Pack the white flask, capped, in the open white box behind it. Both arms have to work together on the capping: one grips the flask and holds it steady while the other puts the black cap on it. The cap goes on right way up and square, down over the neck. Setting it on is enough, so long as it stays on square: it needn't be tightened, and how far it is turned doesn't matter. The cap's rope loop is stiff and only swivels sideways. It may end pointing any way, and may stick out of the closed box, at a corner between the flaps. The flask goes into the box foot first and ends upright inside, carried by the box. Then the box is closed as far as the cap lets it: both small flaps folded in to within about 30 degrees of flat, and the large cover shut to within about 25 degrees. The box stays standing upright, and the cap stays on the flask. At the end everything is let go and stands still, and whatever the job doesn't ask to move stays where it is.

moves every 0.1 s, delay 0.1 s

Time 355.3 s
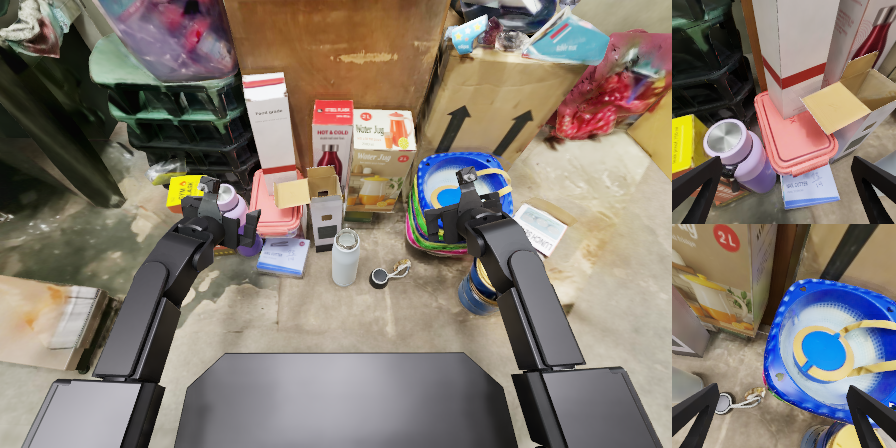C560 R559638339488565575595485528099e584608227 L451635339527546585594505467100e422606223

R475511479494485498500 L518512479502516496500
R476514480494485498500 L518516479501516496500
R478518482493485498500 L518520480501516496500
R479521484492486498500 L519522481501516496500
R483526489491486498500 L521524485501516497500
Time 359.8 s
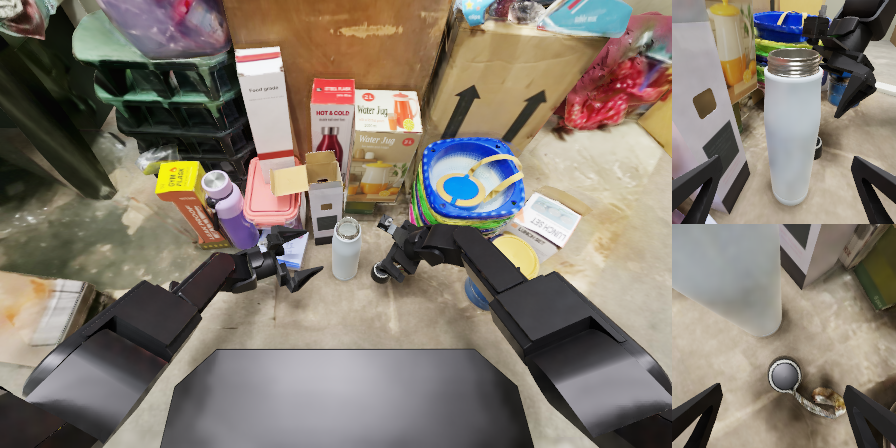C559 R533672333454585527551500586095e586597260 L489658329590517540541501409100e423596261

R509524496e509525494 L496526492e494527494
R508525495e508524494 L497525492e496525494
R509525495e507522495 L497525492e497524495
R509523494e507520494 L497524492e497522495
R509520495e507517494 L496521492e497519495
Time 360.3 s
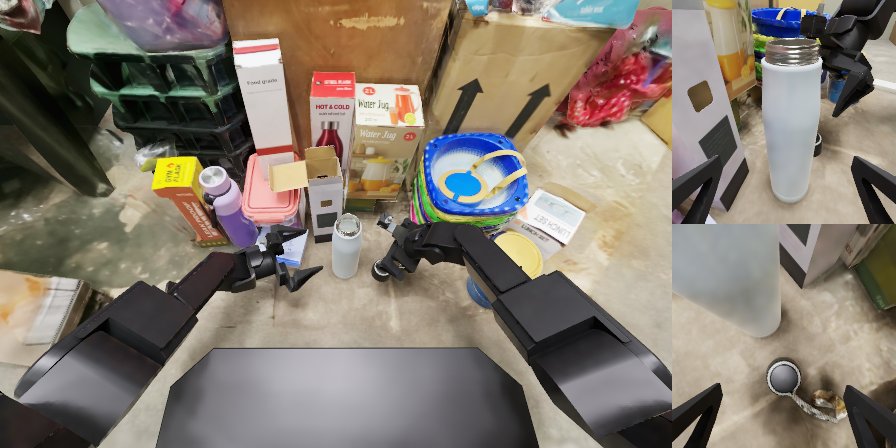C559 R532672331454585527550500587095e586597258 L488658326590517541541501409100e422596257

R509517495e506514494 L496518492e497516495
R509514495e506511494 L496515492e498513495
R509511495e506509494 L497512492e498510495
R508508495e506506494 L496509494e497507495
R507505495 L497504496
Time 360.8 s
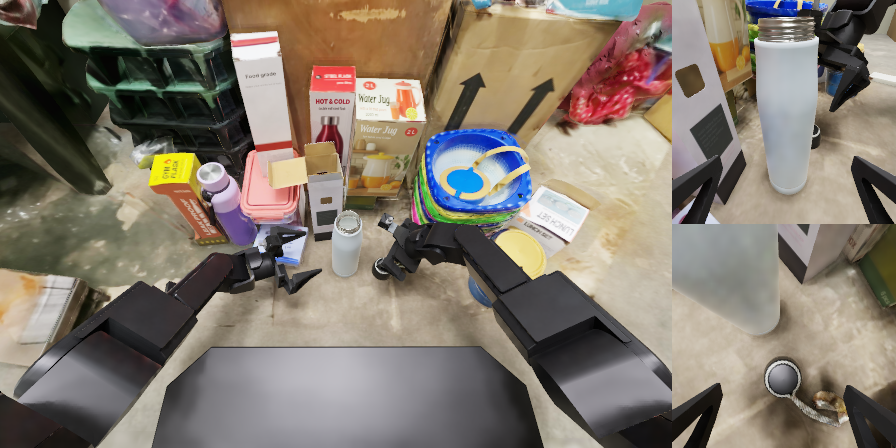C560 R533671331454585527550499587095e587596258 L488659326590518539540502408100e423595257

R507505495e507504494 L498504496
R508505495 L498504496
R507505495 L498504496
R506504495 L499504495
R506503497 L499504496
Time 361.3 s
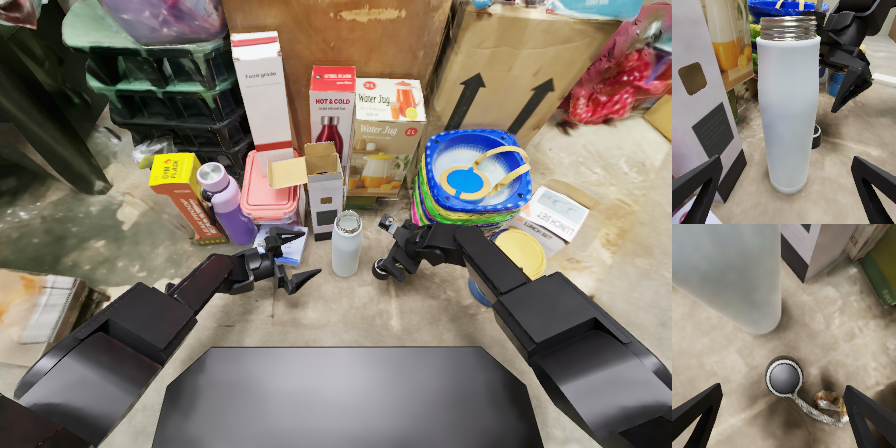C560 R533672330454585527550500587095e587596258 L488659325590518540541501409100e423596257

R505501500 L500501498
R503500502
hold
Re503504499
Re503504499
L507501503
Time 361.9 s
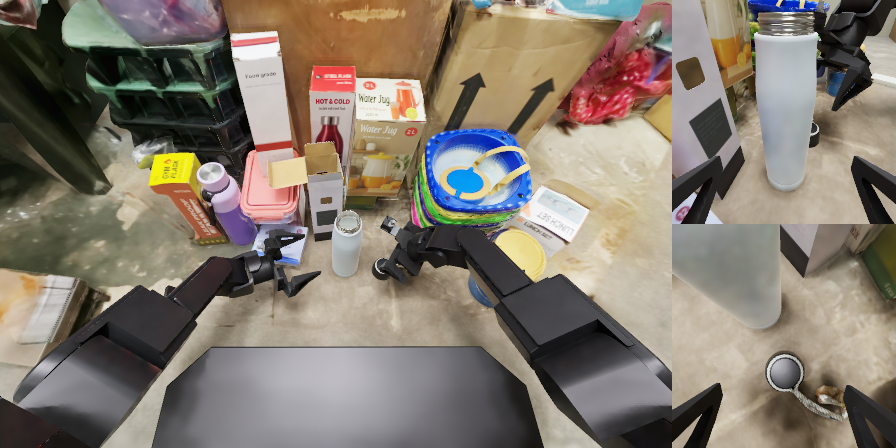C560 R535673330455585527551500586095e588597257 L488660324590518541541501409100e424596257

L514501506
L526499512500501499500
L531499516
L533497523
L533495523
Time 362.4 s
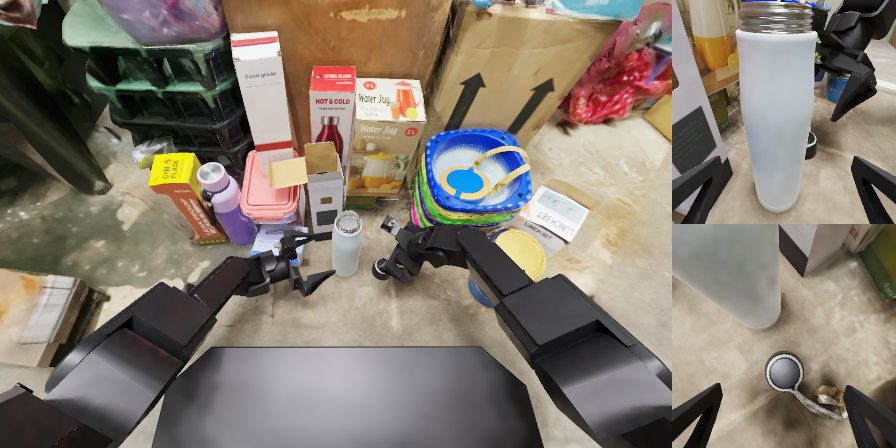C560 R535673330455585527551500586095e588597257 L497660327590516541542498409100e430597259

L529498518
L524500514
L516501511
L511500510
L505499507
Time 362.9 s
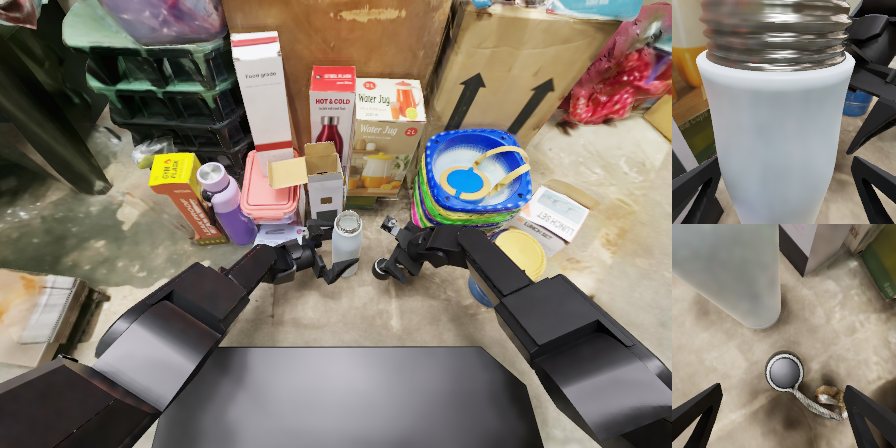C560 R535673330455585527551500586095e588597257 L510660333590516541542498409100e440596267

L502499506
L500498506
L500498506
L501497506
L502496506
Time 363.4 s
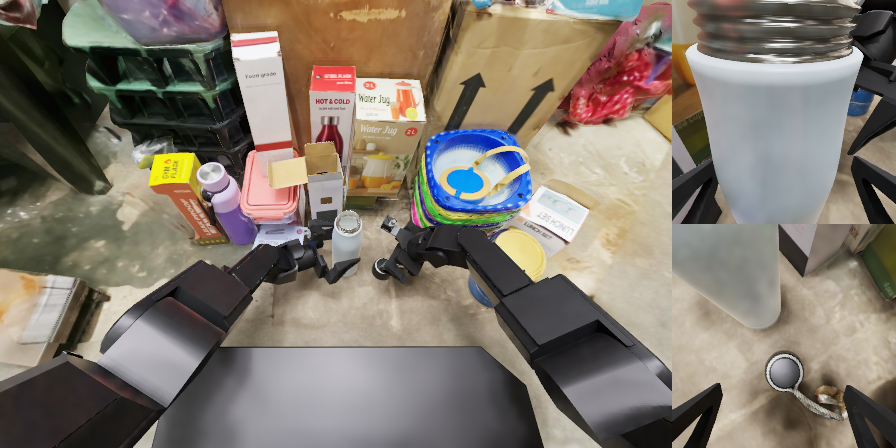C560 R535673330455585527551500586095e588597257 L510661333590517541542498409100e441596268

L501497505
L501499502
hold
hold
hold
L500500501500500500460
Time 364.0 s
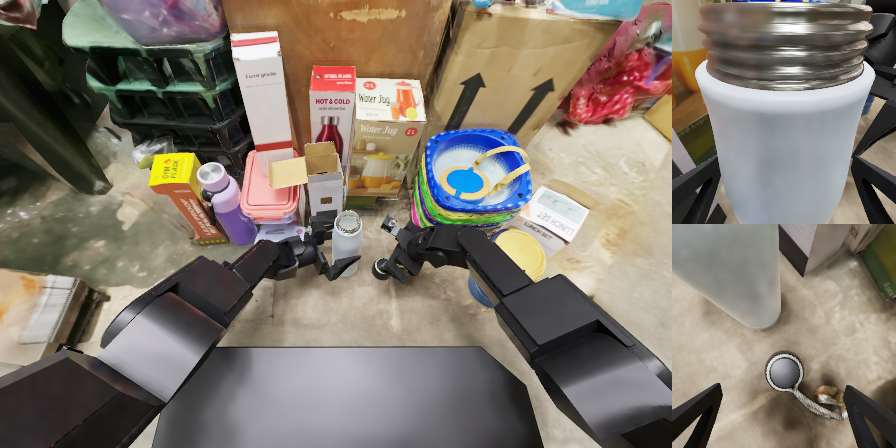C560 R535673330455585527551500586095e588597257 L510660334590517540541499409100e441595269

L500500501500500500460
L500500501501500499460
L500501500500500499460
L501502500499500500460
L501500500500500500460
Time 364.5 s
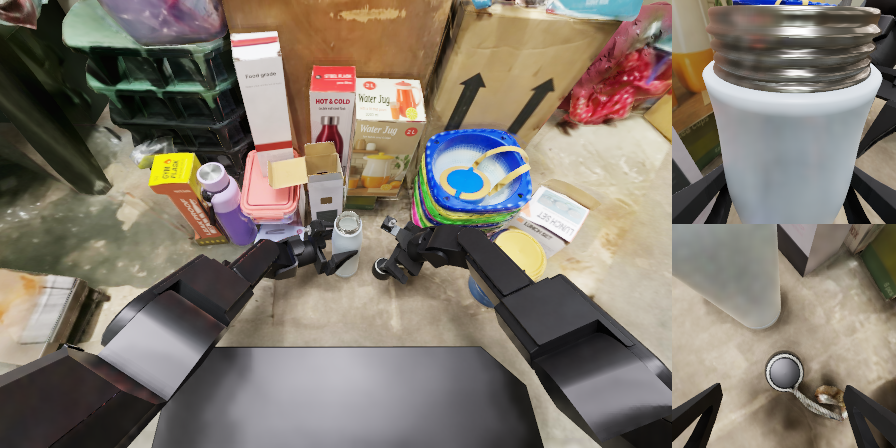C560 R535673330455585527551500586095e588597257 L510660334590517540541500409073e441595270

hold
hold
L499498497
L500494495
R500508500 L500490487501504498490
R499515501 L498491478501507498490
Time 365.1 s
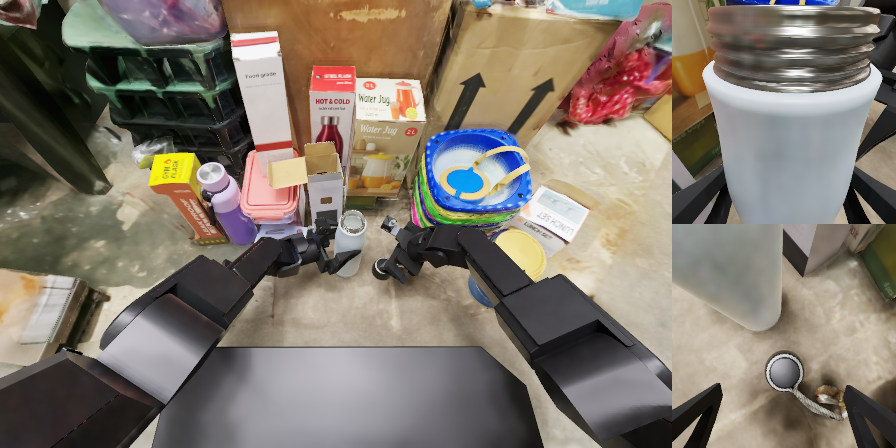C560 R535673330453584527551500586095e587596259 L512658332591518537538499407073e440595268

R500526501 L498495477502510500490
R493530503500499500500 L501497476502512499490
R490531501 L502503484501508499490
R494532498 L500507492
R498529497498499498500 L498507498
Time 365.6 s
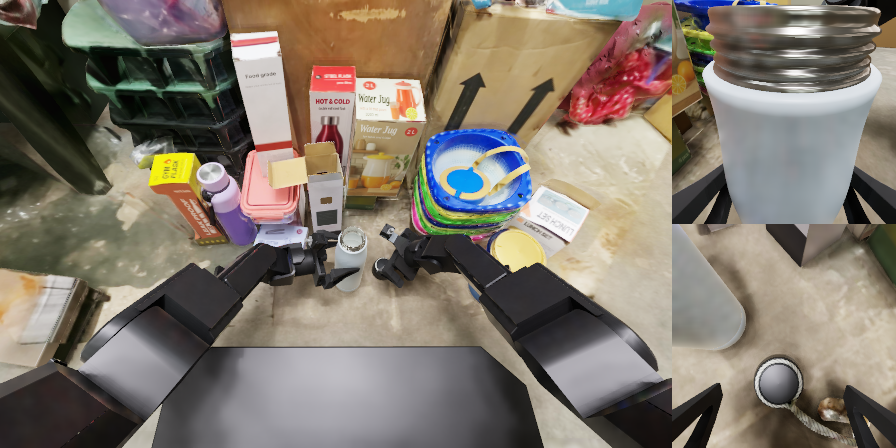C560 R535685332453583529552499586095e582594265 L512658323595518524525500403073e437596266

R500526497498500497500 L500504500
R499520497498499498500 L502501501
R497517496498499498500 L502500501
R499512498498499498500 L502500501
R499509496497499498500 L502500501
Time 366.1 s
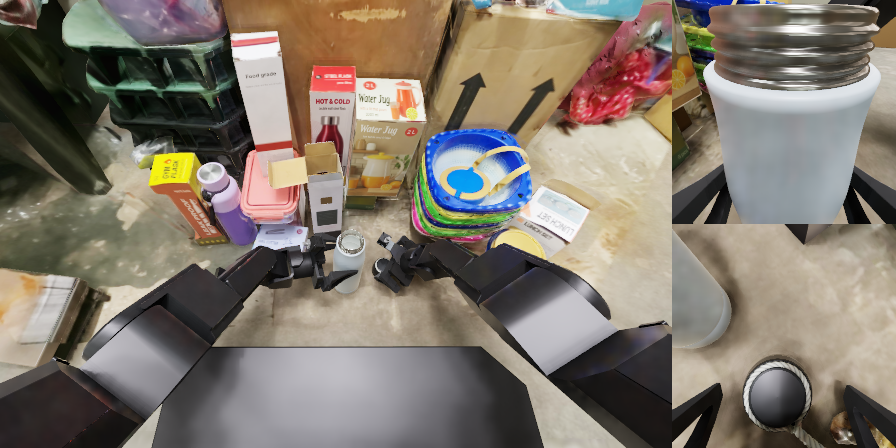C560 R535694332454584529553500585095e571590278 L512660322595517525525499403073e437596266

R500506499e487495513
R498504499e489496510
R497501500501496498500
R496499503
R495498503e496500502 L498501500
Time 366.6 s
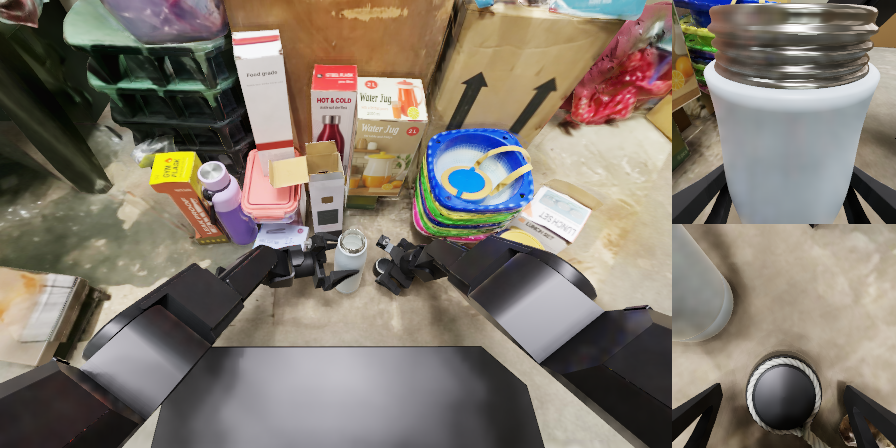C560 R535695331455585527551500586095e568587282 L512659322596517524524500403073e437596266

R501502499e496499503 L499501500
R509508492500492494500 L499502500
R504501501
Re500502499 L499502500
R494498504 L499502500
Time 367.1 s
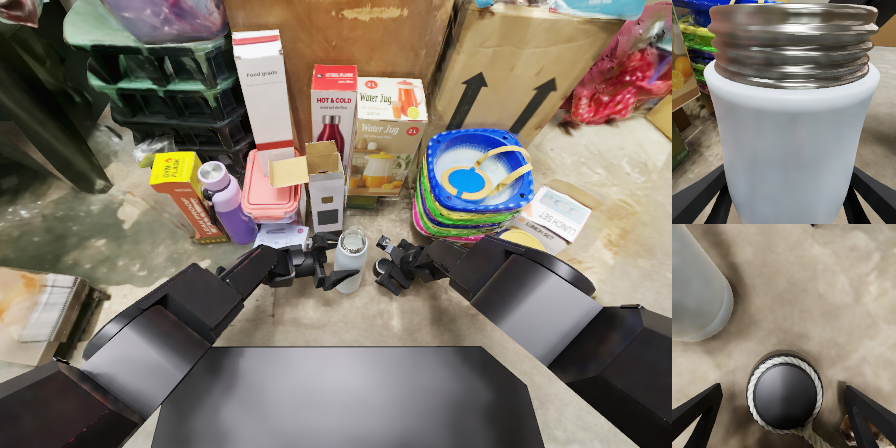C560 R535695331455585528553500585095e567587282 L512659322596517524524500403073e437596266

R500503497500497498500
R503504498e499503498
R495499502
R495499503500503502500
R497501500e496502500
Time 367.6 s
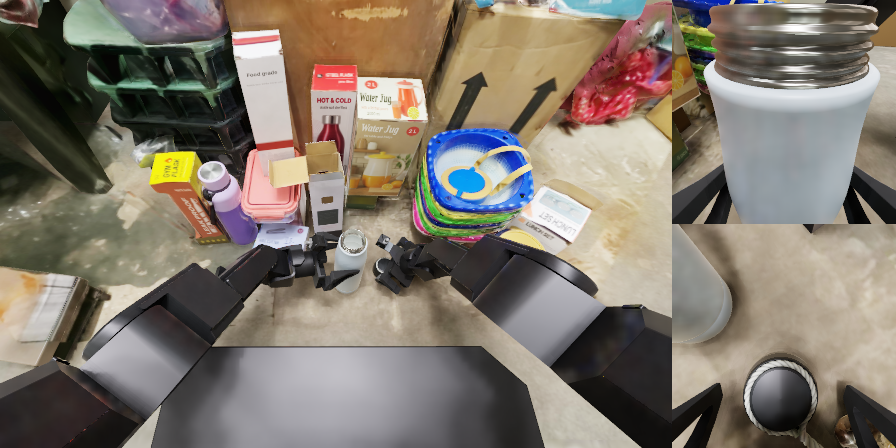C560 R535695332455585528551499586095e568587282 L512659322596517524524500403073e437596266

R499503498
R502504497
R501502500
R497500501
R497500501
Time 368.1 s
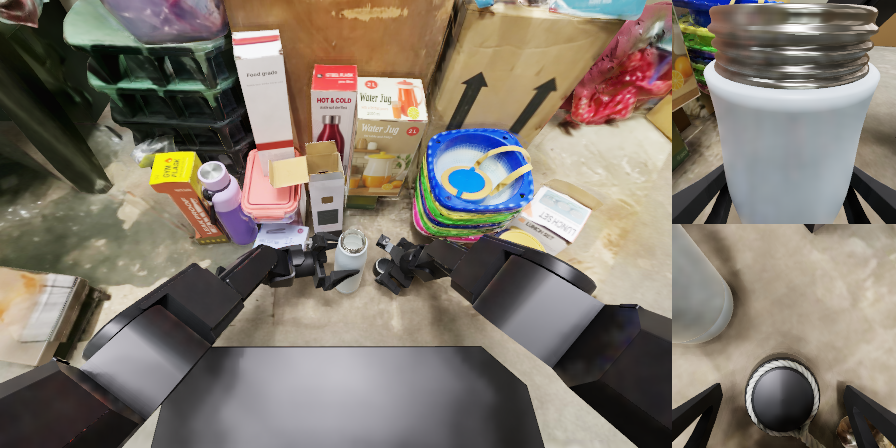C560 R535695331456586527551499586095e567587282 L512659322596517524524500403073e437596266

R497499502
R501502499
R503503499
R502502499
R503503499e499503498
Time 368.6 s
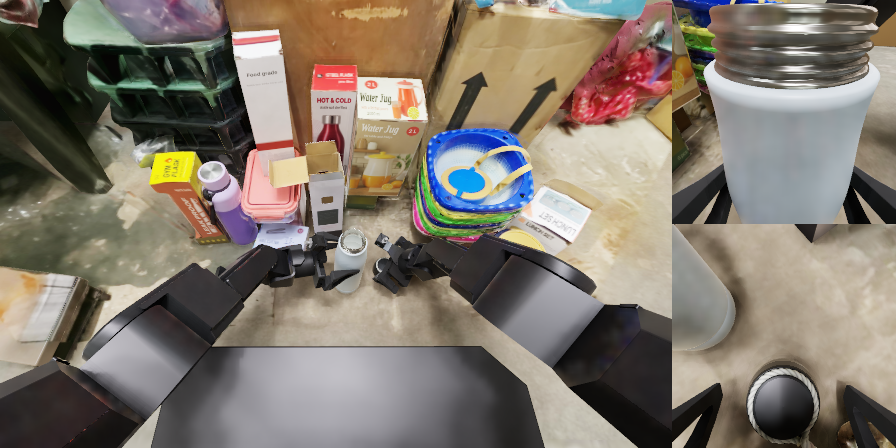C560 R534695331455585528551499586095e567587282 L512659322596517524524500403073e437596266

R497500501
hold
hold
hold
hold
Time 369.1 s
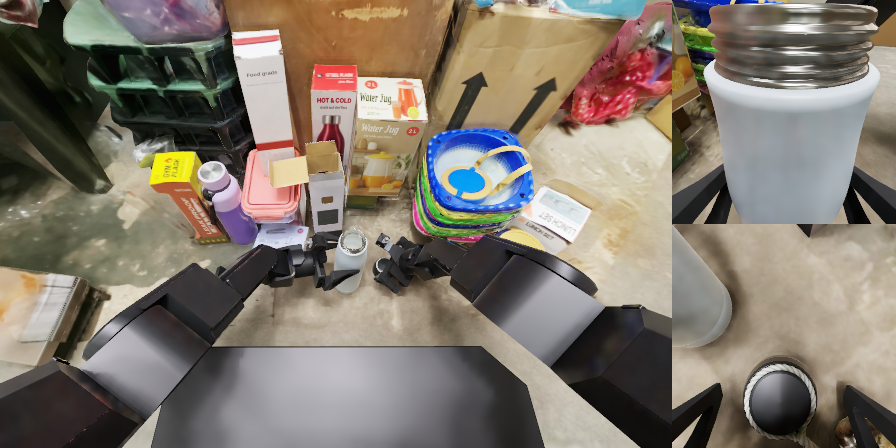C560 R535695332455585528552499585095e568587282 L512659322596517524524500403073e437596266

R500502499500500500460
R500502499500500500460
R500502499500499500460
R500501499500499500460
R500501501499500499460
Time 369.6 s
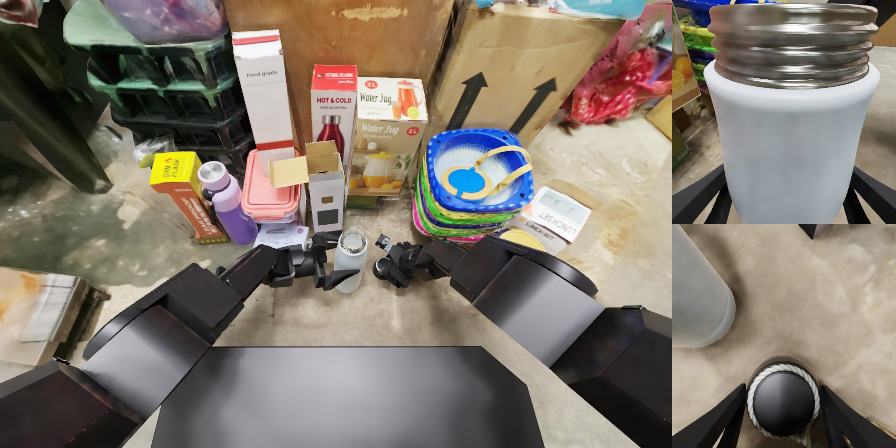C560 R534695331455585528551499586057e568587282 L512659322596517524524500403073e437596266

R501501501500500500460e498500502
R501501501500501500460
hold
Re498500502
R500489500501497501490e530508483
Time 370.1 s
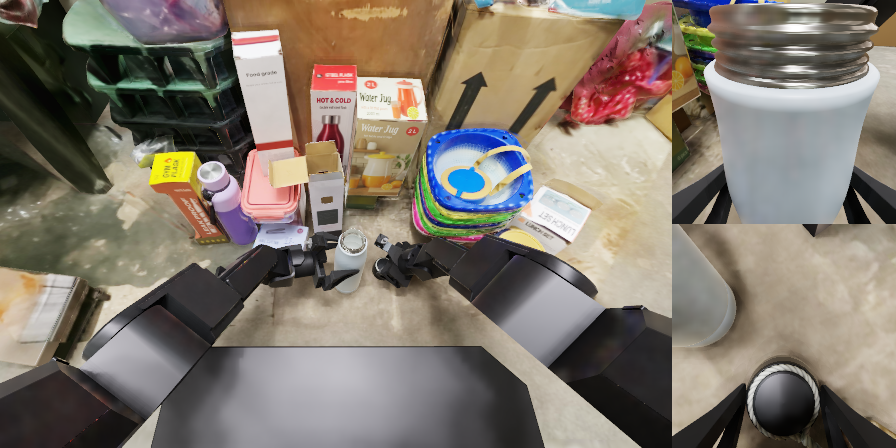C560 R534695331454584528553500585057e570587281 L512659322595517524524500403073e437596266

R504478497501489498490
R504456503502490504490
R499443506503486503490
R490433512505484505490e540492488
R487433509504484506490
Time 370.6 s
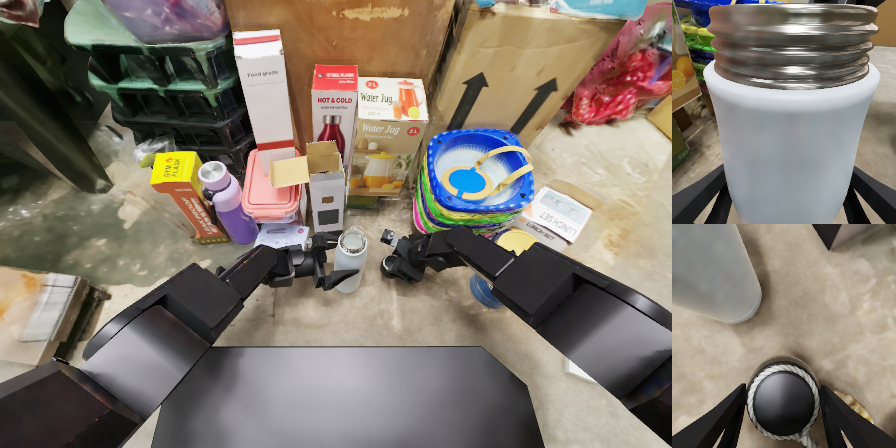C560 R536677329452587515532501595057e590587273 L512659322596517524524500403073e437596266

R491438507503485504490
R499440504502485503490
R501436510503486502490
R500433512504486502490
R495435509504484503490
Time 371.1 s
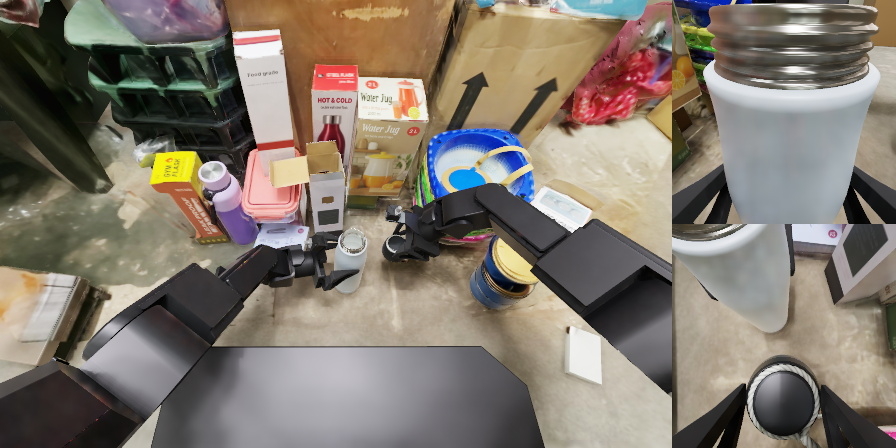C560 R535649328448586502505501600057e600580274 L512659322596517524524500403073e437596266

R495438505502483502490
R485445502502480501490
R475452499502476501490
R463473493501478501490
R453491493501481502490
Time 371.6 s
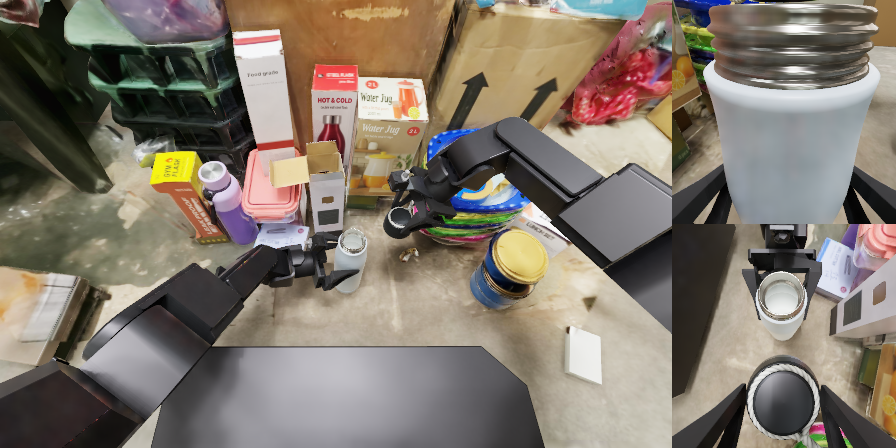C560 R530626328450586487474499597057e602570283 L512659322596517524524500403073e437596266

R459500489499485501490e475488526
R472501492498491501490e485483523
R495498499500495498490
hold
R499501497
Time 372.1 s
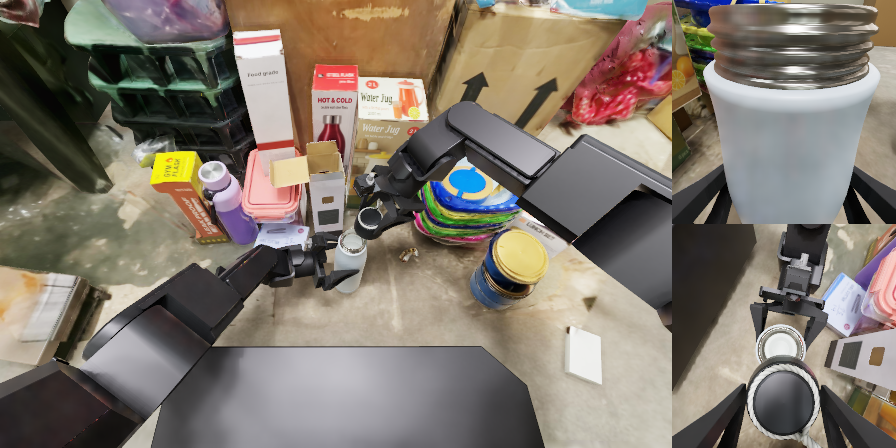C560 R517625326452585480457498590057e593566292 L512659322596517524524500403073e437596266

R499500498
R499500498
hold
hold
hold
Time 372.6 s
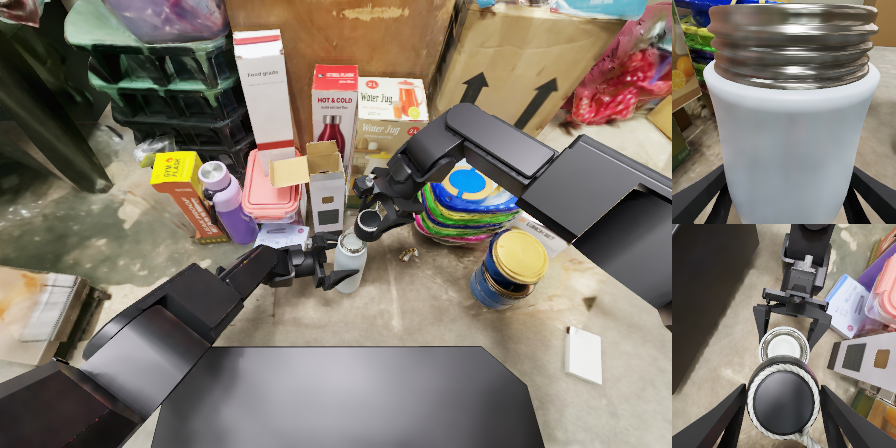C560 R517625325452585478457499590057e593566292 L512659322596517524524500403073e437596266

hold
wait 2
R497502497502500501490
R493503494504500503490
R489506486507499504490
R489510480508499505490e512511485
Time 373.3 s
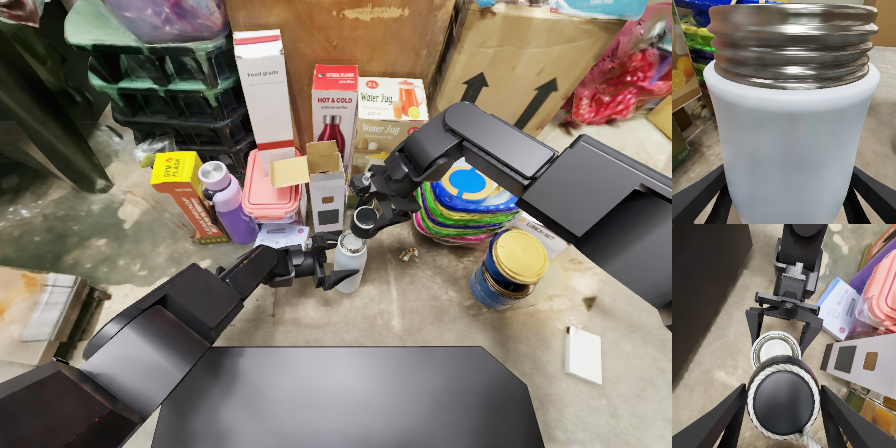C560 R513625325449585484458492590057e593566291 L512659322596517524524500403073e437596266

R492508479506499504490e512508488
R498507483505497500490
R496505489503499501490
R498506490502499501490
R500508493
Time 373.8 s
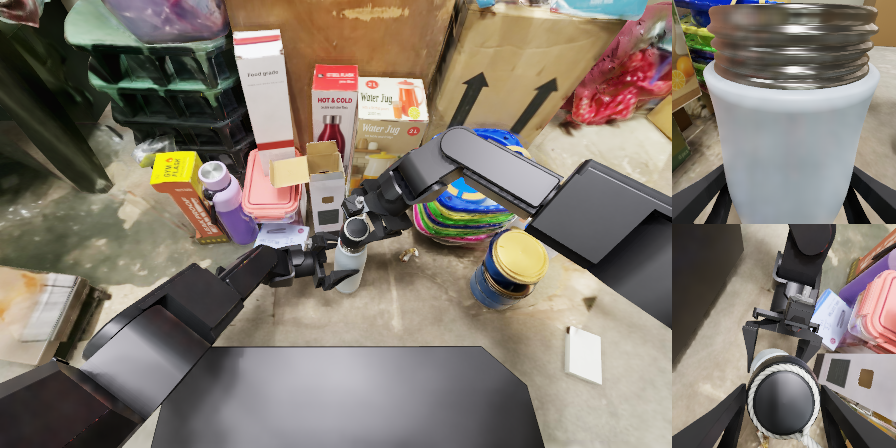C560 R509626320445583490458483589057e596569288 L512659322596517524524500403073e437596266

R502510496
R502510498
R501511499
R500511500
R499509501498500499490
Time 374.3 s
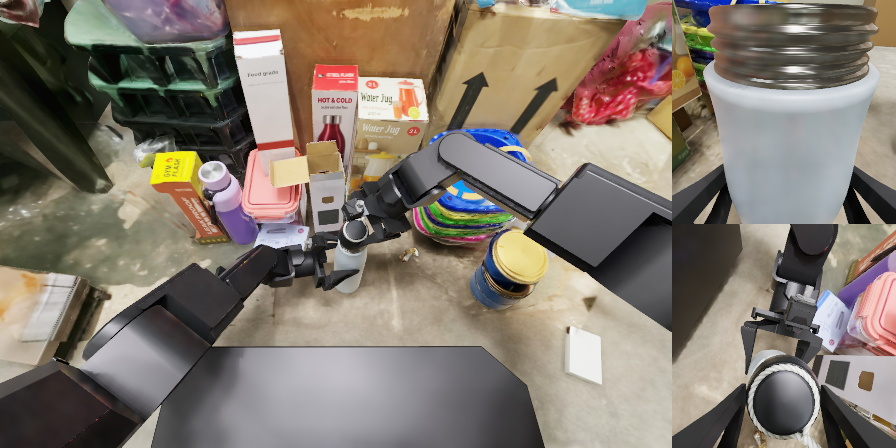C560 R510628321445583491458482589057e595569288 L512659322596517524524500403073e437596266

R496507501493500496490
R495508502489500493490
R496508506491500495490
R498511502492500496490
R500512499495501497490
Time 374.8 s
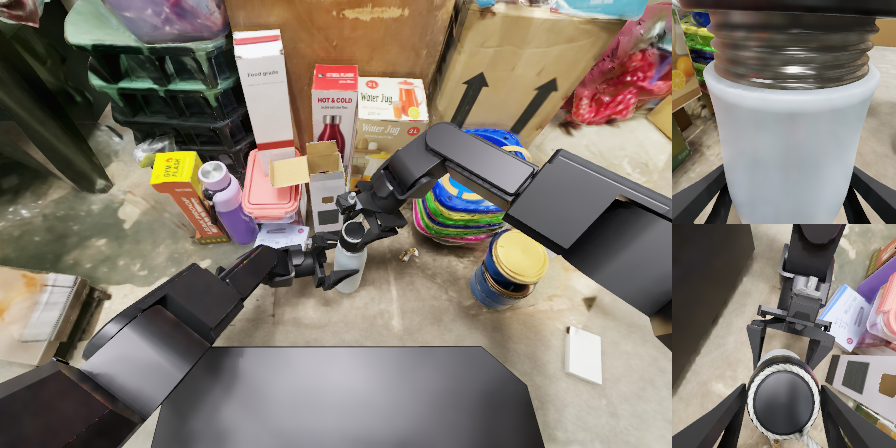C560 R509631322451585479457498590057e589568292 L512659322596517524524500403073e437596266

R500511498e496496506
R500511497e499496504
R504513496
R503511496
R503511497 L502501500
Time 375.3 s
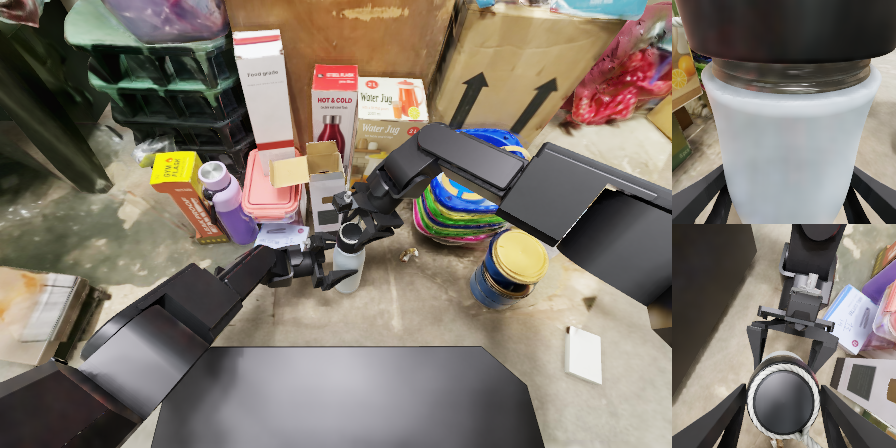C560 R508632322451584477457499590056e588566294 L511659322595517524525500403073e437596266

R503511496 L502501500
R504511496 L502500500
R504511497 L502500500
R503511496 L502501499
R504511496
R504511496
R503511496500504498490
R503511496500509498490
R504512495500515499490
R504512495500519500490
R504512494499520500490
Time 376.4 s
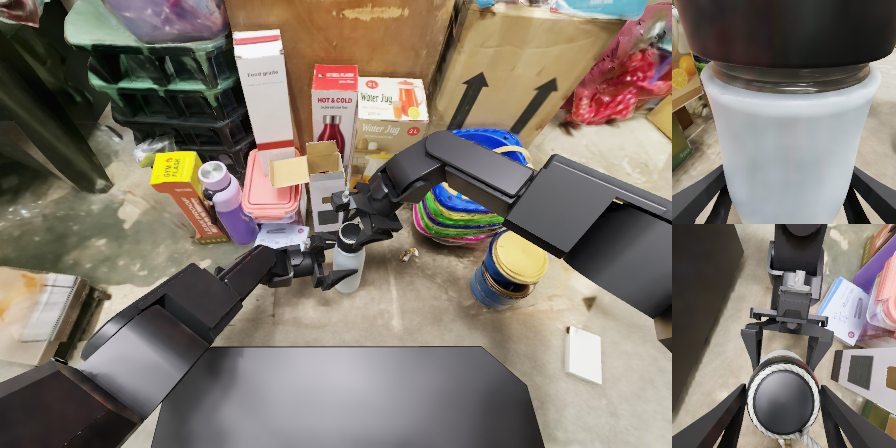C560 R508632322449585485470499595056e590569291 L511659323595517524525500403073e437596266

R504512494499519499490
R504512494499519499490
R504512494499520499490
R504512493499520499490
R504512493499519499490
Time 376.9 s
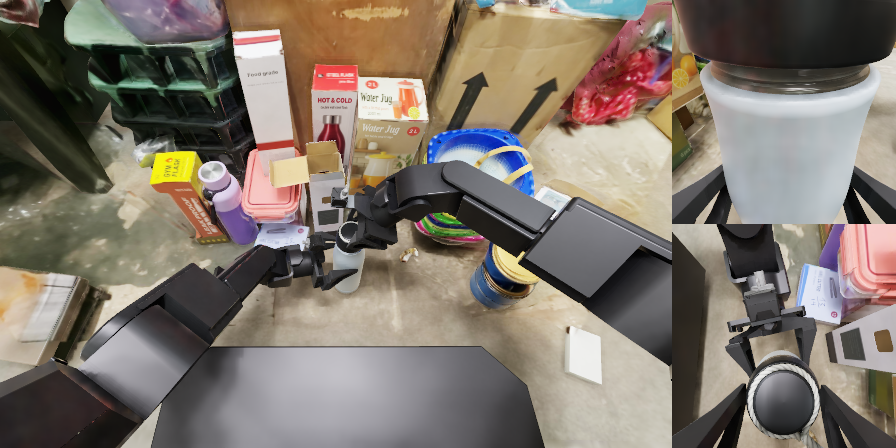C560 R508632322447584506507497600056e596578279 L511659323595517525525499403073e437596266

R505512493498519500490
R505512493498519500490
R505512493499519499490
R504511492499519498490
R504513492498519498490
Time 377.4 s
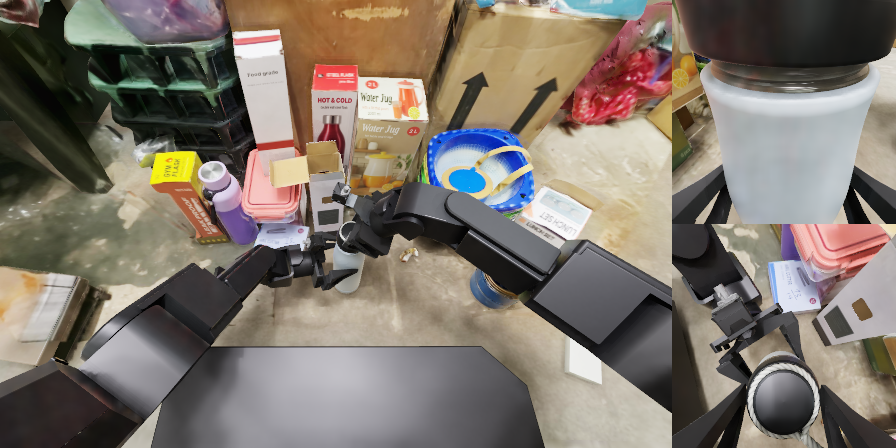C560 R508632323451584524541498591056e596586268 L511659323595517525525500403073e437596266

R503512492498518499490
R503511492498518499490
R502510492499518499490
R501509492499518500490
R500507492499518500490
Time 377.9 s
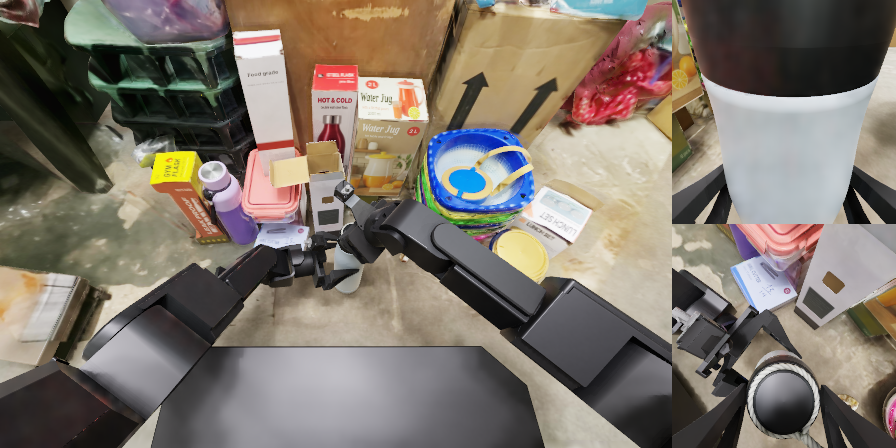C560 R509634323462584539569497572056e590595258 L512659323595517525525500403073e437596266

R500507492498518500490
R500507492498518500490
R500507493499518500490e474518475 L498501500
R500507493499518500490e472517475 L498501501
R500507493498519501490 L498501501500497500490
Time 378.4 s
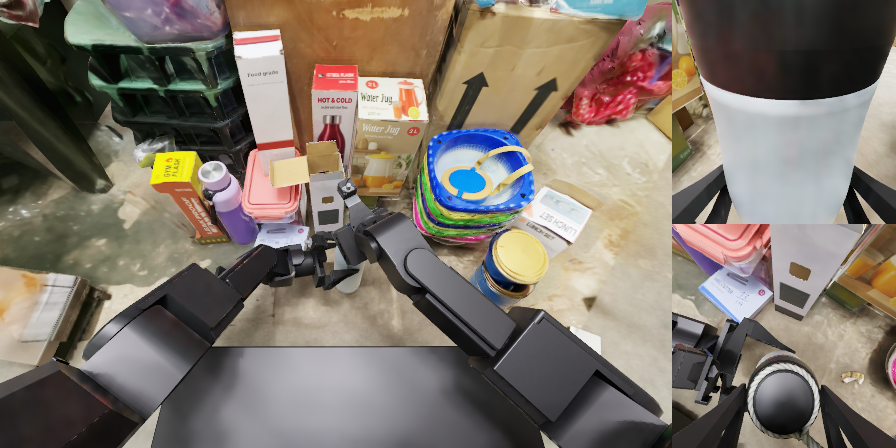C560 R509634323476584549588497548056e581601251 L512659323595518525525500403073e437596265

R500507493498519501490 L498501501500494500490
R498507493499519501490 L499500500500489499490
R497507493499518501490 L498501500500487499490
R497507493498518501490 L498499500501487499490
R498507494498518500490 L498499501500487499490
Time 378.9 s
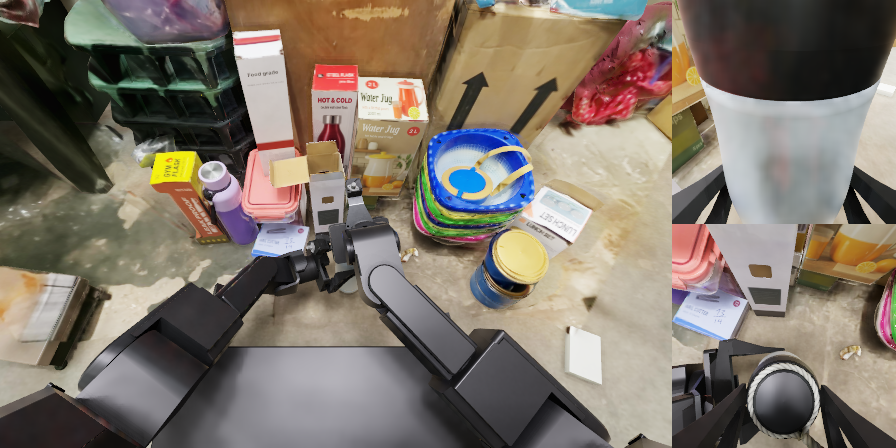C559 R508630320495583555599498512056e565602242 L511655321590518539540501408073e435597254

R497507495498518500490 L498500501500488499490
R499507495498511500490e483503496 L499500501500493499490e500505488
R500507495498503500490e496502497 L500500501500497499490e497501499
R501506496e501502497 Le495498505
R501506496e501502497 L501502499e495498506
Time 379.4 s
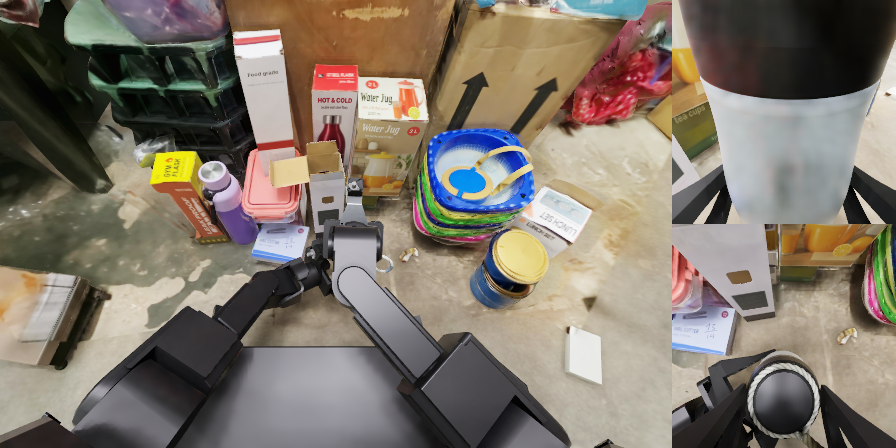C559 R507630320504583555600499496056e556603241 L510655321585516550551500414073e434599248

R501506496e501502497 L501502500e495497507
R501506496e501502497 L501502500e494497508
R501506496499508500490 L500502500500497501490
R501506496499508500490e490502498 L500502500500497501490e496500499
R498507495498503499490e494502498 Le495499502
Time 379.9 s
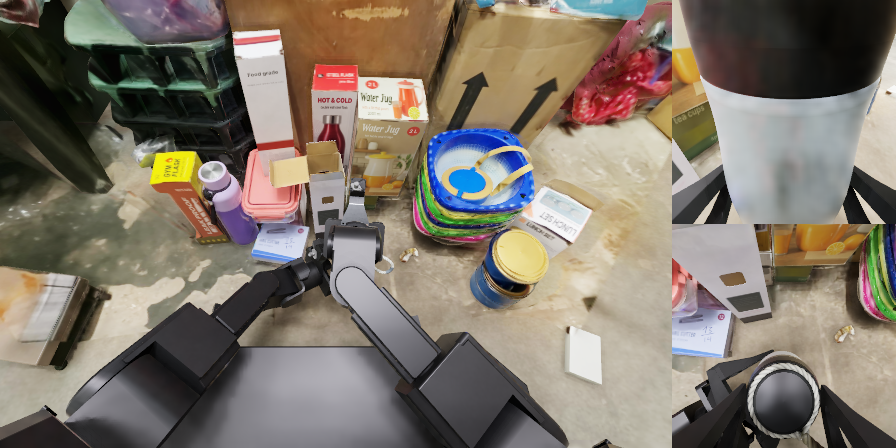C559 R508630320507583555599499489056e555603241 L510655321584517551552501414073e433598250

R500507495e500502498 Le494497506
R499507495e500502498 L499502499e494497507
R500507496499504499490 L499502499499499500490
R500507496499509499490 L499502500499497500490
R499507496498506500490 L499501500499496500490
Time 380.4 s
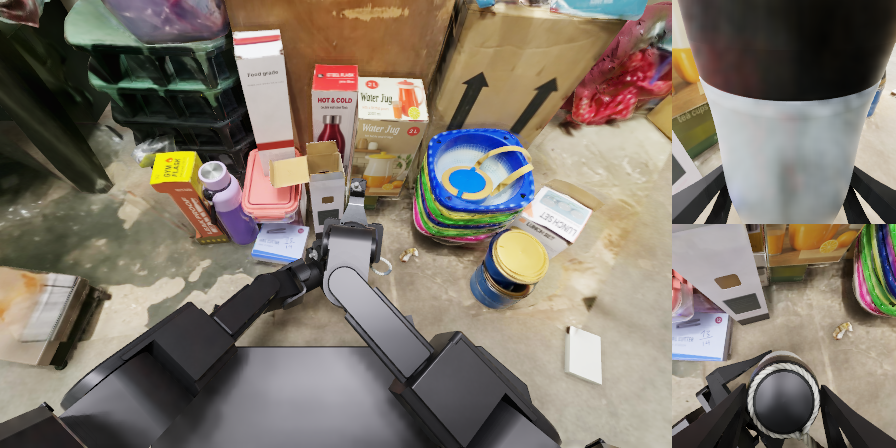C559 R508630320510583555599498485056e553603241 L510655321584517552553501415073e432597251

R498507496498502500490e498501501
R500507496e502501502
R499507496
R499506496 L498501500
R500506496
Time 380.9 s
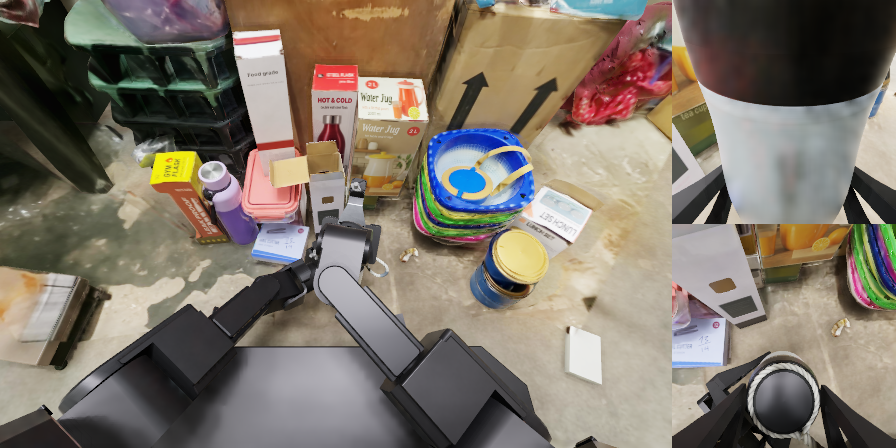C559 R508630320512583555598499480056e551603242 L510655321582518554555501416073e431597250

R500506496
R500506496
R501506496
R501506496
R501507497498506500490
R502507497498512500490
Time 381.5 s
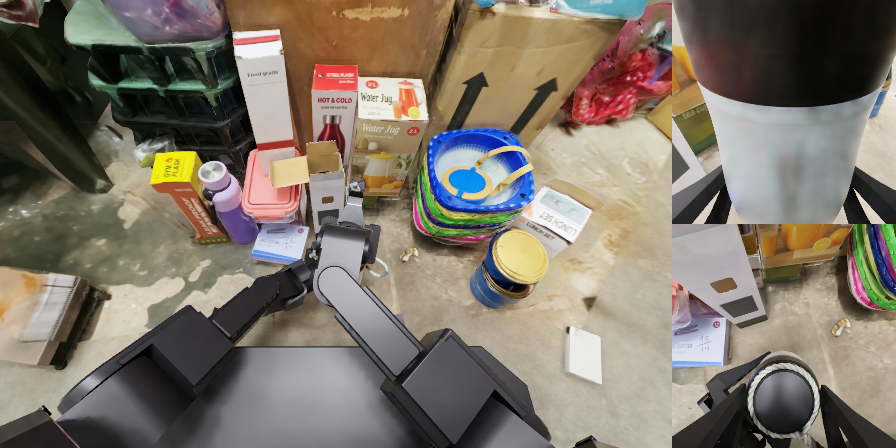C559 R508630320513583555598499479056e550603242 L510655321582518554555501417073e431597250

R500508497498515499490
R500508498497516500490e483497511
R500508498497514500490e489496514
R500508498498509499490
R501508497498505499490
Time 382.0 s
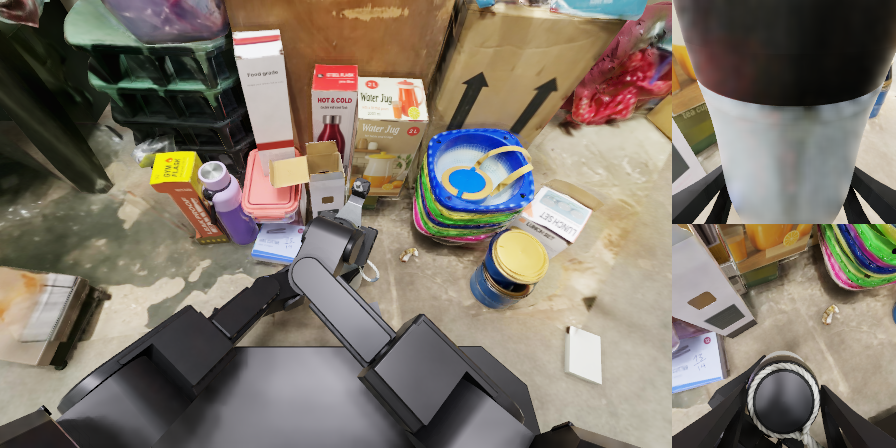C559 R508630320525583550590499457056e544601246 L510655321582518554555500417073e431597250

R500500500500500500490
R500500500
hold
hold
L501501500501501500529
L501501500501501500529
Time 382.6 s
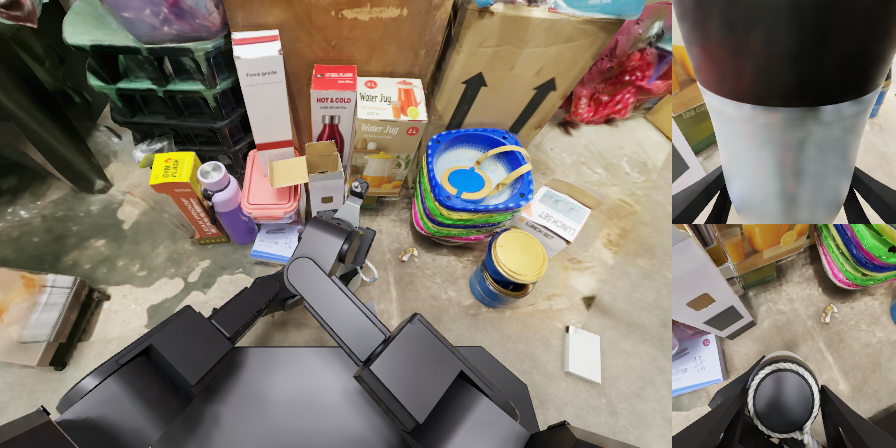C559 R507630320525583550590499456056e542601246 L509655321582517555555500417075e431597250

L500503500500500500525
L500504499499500501506
L500504499
hold
L499502500
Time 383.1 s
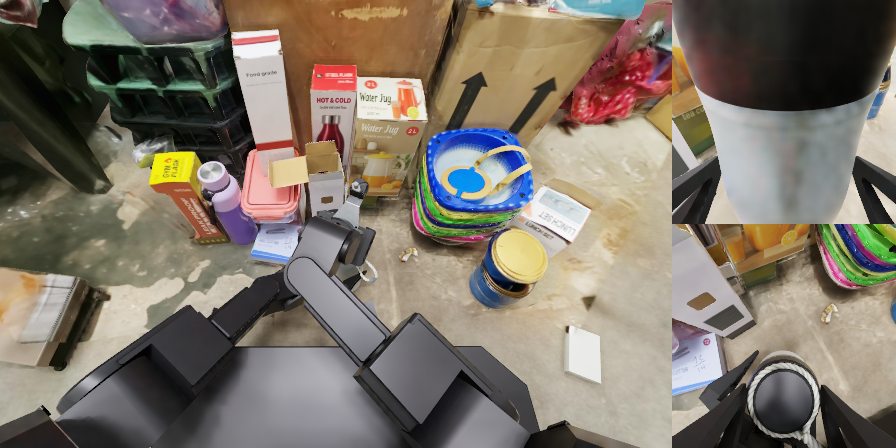C559 R507630320525583550590499456056e543601246 L509655321582517554555500417100e431597250

R501494500 L496502499500502500500
R501488500 L493501498500503500500
R500486502502492500490 L486502498500505501500
R499483505504484501490 L480501499501507502500
R503485505504481501490 L474502502501507503500
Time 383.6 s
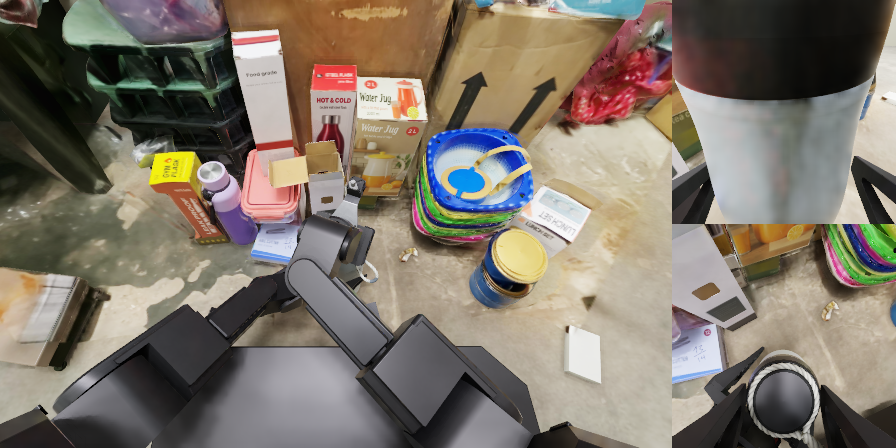C559 R506628319519585549595498467056e547601246 L508654318586515548549499413100e429596251

R504487505504480500490 L475501502501507502500
R501487505504480501490 L477502500500508502500
R500486505505480502490 L478503499500508503500
R500485506505480501490 L475502501501507503500
R500484507505480501490 L475501500500506502500
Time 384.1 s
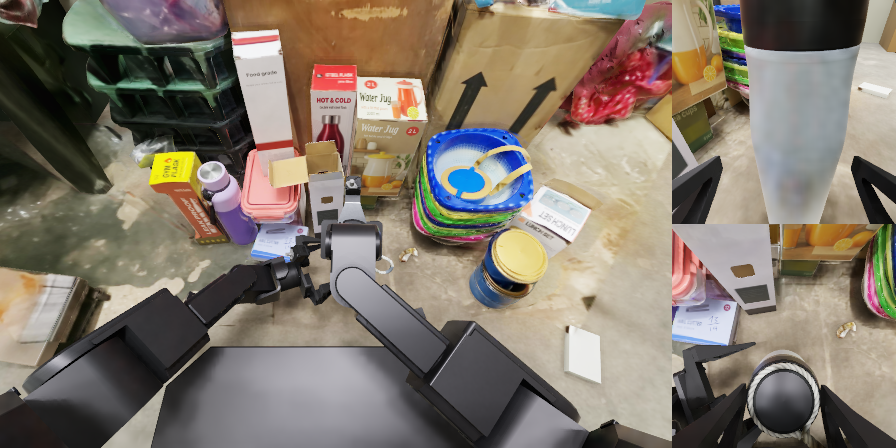C559 R507628317500586551600498504056e563601247 L500653316592515535536500407100e422592255

R499483510505480502490 L473500501500505503500
R500480511506480501490 L473497501501505503500
R501480511506480501490 L472492504501502502500
R501482510505480502490 L473487506
R501482509505480501490 L476481507501499501500
